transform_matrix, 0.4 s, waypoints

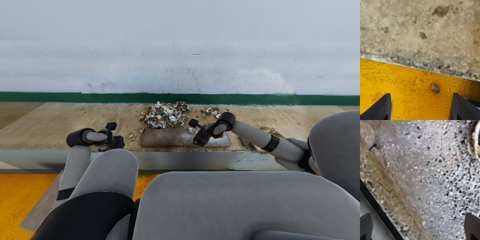R 412 -48 89, 24 35 -91, 82 -58 0, 71. L 362 406 99, 39 7 -92, 18 -98 0, 46. Base. Camera 66 60 612, 70 0 -72, 0 -100 0
right matrix: 0.522 0.817 0.243 0.412 0.740 -0.576 0.347 -0.048 0.423 -0.002 -0.906 0.089; gripper: 0.071
left matrix: 0.903 0.178 0.390 0.362 0.164 -0.984 0.068 0.406 0.396 0.002 -0.918 0.099; gripper: 0.046
base: 0.000 0.000 0.000

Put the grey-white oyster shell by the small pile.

right matrix: 0.527 0.817 0.236 0.412 0.738 -0.577 0.350 -0.047 0.421 -0.010 -0.907 0.089; gripper: 0.072
left matrix: 0.899 0.175 0.402 0.362 0.161 -0.985 0.068 0.406 0.408 0.004 -0.913 0.099
base: 0.020 0.000 0.000
